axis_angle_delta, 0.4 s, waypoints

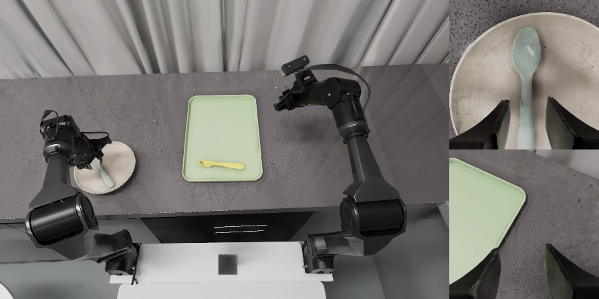R 376 -204 221, 65 29 -71, 48 -87 8, 36. L 248 392 66, 15 9 -99, 62 -79 3, 30. Camera -176 -26 798, 54 1 -84, 0 -100 -1

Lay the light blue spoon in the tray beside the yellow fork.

right position: 0.0 0.0 0.0; rotation: -0.64 0.06 0.77 0.1; gripper: 3.6
left position: 0.3 0.3 -6.0; rotation: -0.40 0.92 0.03 6.8; gripper: 3.2
